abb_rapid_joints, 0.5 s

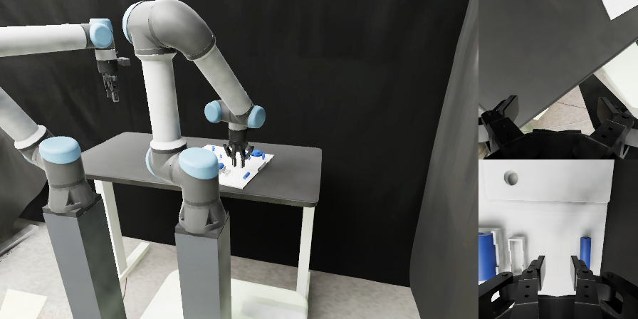R joints -205 -92 140 -138 -90 -16, 369 -278 65, 0 0 -100, -16 -99 0, 28. L joints -204 -118 115 -88 -89 18, 330 253 326, 2 1 -100, -67 -74 -3, 85. Camera -807 -576 585, 90 22 -38, 24 -97 -1
T_ROB_R: MoveAbsJ [-205.4,-92.2,140.2,-138.0,-90.1,-16.2], vmax, fine, tool0;
T_ROB_R: g_MoveTo 28.1;
T_ROB_L: MoveAbsJ [-204.1,-117.5,114.9,-88.4,-88.8,17.7], vmax, fine, tool0;
T_ROB_L: g_MoveTo 85.0;

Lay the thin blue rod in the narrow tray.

T_ROB_R: MoveAbsJ [-209.1,-92.0,141.1,-139.1,-90.1,-20.4], vmax, fine, tool0;
